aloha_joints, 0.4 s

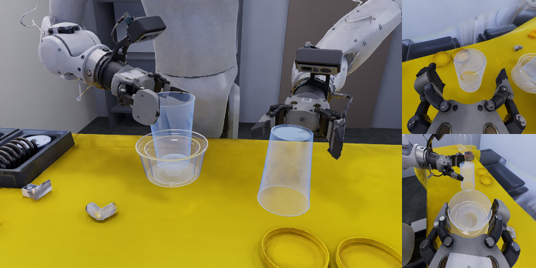R joints -97 -61 67 -121 -69 -37 23, 291 19 145, 33 90 -29, 94 -34 0, 93. L joints 88 -22 -31 -118 35 32 29, 339 220 104, 91 -32 -27, -34 -94 0, 120. Camera 791 125 312, -91 -10 -40, -11 99 0
[1.531, -0.390, -0.542, -2.052, 0.614, 0.555, 0.511, 1.00, -1.694, -1.073, 1.164, -2.107, -1.206, -0.640, 0.405, 0.77]

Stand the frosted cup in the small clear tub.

[1.502, -0.423, -0.542, -2.026, 0.627, 0.543, 0.482, 1.00, -1.688, -1.061, 1.142, -2.071, -1.235, -0.633, 0.358, 0.43]
